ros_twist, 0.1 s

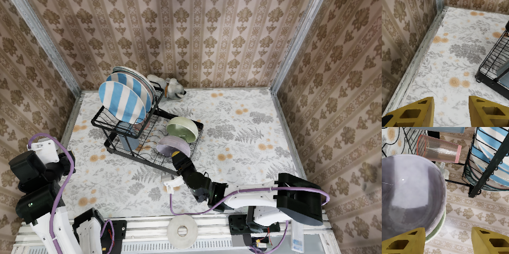R 222 -5 182, 86 48 -15, 5 23 97, 39. L 197 385 270, 80 25 -55, 30 -95 0, 30. Camera -136 -34 924, 56 -3 -83, -4 -100 1

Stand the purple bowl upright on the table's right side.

right_twist: {linear: {x: 0.010, y: 0.029, z: 0.003}, angular: {x: 0.00, y: -0.01, z: 0.05}}
right_gripper: {position: 0.040}
left_twist: {linear: {x: 0.000, y: 0.000, z: 0.000}, angular: {x: 0.00, y: 0.00, z: 0.00}}
left_gripper: {position: 0.030}
